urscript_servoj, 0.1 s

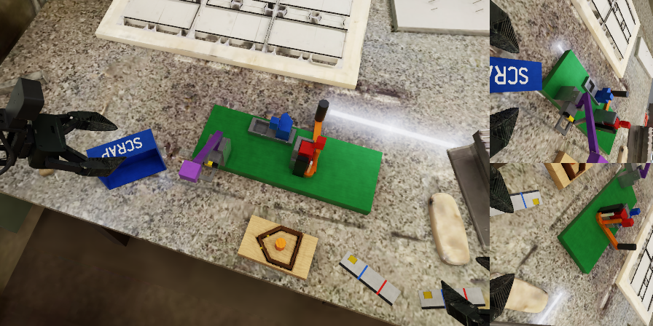R joints 15 -20 -20 -142 25 57 81, 371 -273 140, 52 49 -69, 70 -71 3, 75. L joints 26 69 21 -104 41 20 -49, 441 371 139, 48 -61 -63, -79 -61 -1, 70. Camera 168 42 796, 41 12 -90, 27 -96 0
servoj([0.2628, -0.3447, -0.3412, -2.4818, 0.4335, 0.9980, 1.4105]) # right
rq_move(53) # right
servoj([0.4561, 1.2037, 0.3745, -1.8234, 0.7088, 0.3548, -0.8615]) # left
rq_move(68) # left

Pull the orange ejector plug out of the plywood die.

servoj([0.1947, -0.4512, -0.0813, -2.5161, 0.5125, 1.0815, 1.4020]) # right
rq_move(79) # right
servoj([0.6009, 1.1337, 0.5262, -2.0082, 0.6750, 0.4502, -0.8465]) # left
rq_move(92) # left
